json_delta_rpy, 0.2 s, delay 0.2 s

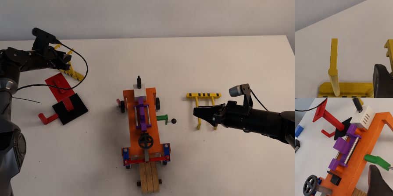R 369 -128 184, 42 82 -38, 49 -56 -67, 22. L 629 285 123, 65 -41 -64, -54 -84 0, 17. Camera 15 26 813, 54 -2 -84, -3 -100 0

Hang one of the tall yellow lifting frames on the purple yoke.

{"left": {"position": {"x": -0.3, "y": -0.3, "z": 8.6}, "grip": 0.00}}
